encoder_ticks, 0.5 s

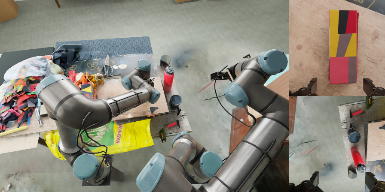R joints 44 -127 111 -94 -71 -41, 371 -366 424, 46 0 -89, 1 100 1, 88. L joints 46 -71 106 -124 -90 108, 493 19 86, -1 1 -100, 47 -88 -1, 87. Camera -83 24 1046, 50 -1 -86, -2 -100 0
2553,609,3308,977,1244,1582,88,2575,1237,3259,632,1025,3278,87

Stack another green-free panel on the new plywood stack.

2553,609,3308,977,1244,1582,88,2570,1254,3260,612,1024,3274,88
